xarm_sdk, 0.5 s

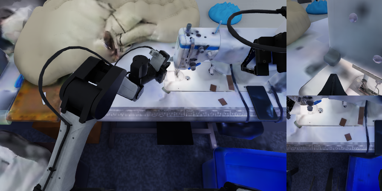R 275 -270 317, 45 2 -89, 2 -100 -1, 98. L 521 -105 47, 63 -76 -16, -77 -64 0, 0. Camera 48 2 571, 51 1 -86, 1 -100 0
right.set_servo_cartesian([274.8, -269.6, 317.0, -179.3, -26.8, 0.9])
right.set_gripper_position(850)
left.set_servo_cartesian([521.3, -105.3, 47.4, 179.6, -80.8, -49.8])
left.set_gripper_position(0)

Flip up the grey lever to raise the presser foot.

left.set_servo_cartesian([522.9, -110.7, 48.7, 177.1, -81.0, -47.1])
